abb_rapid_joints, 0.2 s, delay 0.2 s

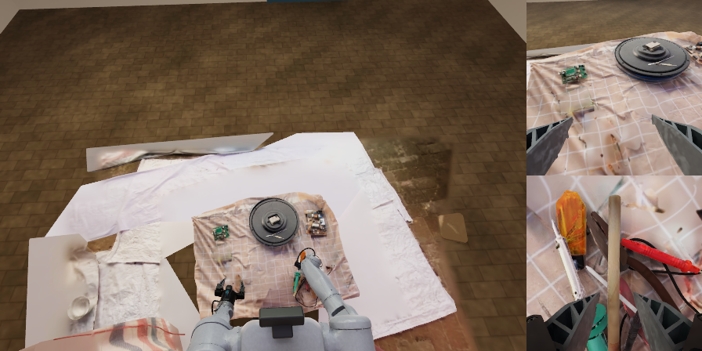R joints -87 -74 60 -62 80 30 -49, 294 -193 36, 7 -5 -100, -51 -86 0, 34. L joints 133 -52 -67 -106 -27 -3 21, 238 196 196, 78 -12 -62, -15 -99 0, 83. Camera 58 39 1578, 49 -1 -87, -4 -100 -1
T_ROB_R: MoveAbsJ [-86.7,-74.2,60.4,-61.8,80.2,29.7,-48.7], vmax, fine, tool0;
T_ROB_R: g_MoveTo 34.2;
T_ROB_L: MoveAbsJ [133.5,-52.5,-67.0,-105.8,-26.6,-3.0,21.2], vmax, fine, tool0;
T_ROB_L: g_MoveTo 82.6;

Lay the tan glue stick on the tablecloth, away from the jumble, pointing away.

T_ROB_R: MoveAbsJ [-85.6,-74.7,60.0,-59.7,79.9,29.6,-47.4], vmax, fine, tool0;
T_ROB_R: g_MoveTo 0.0;
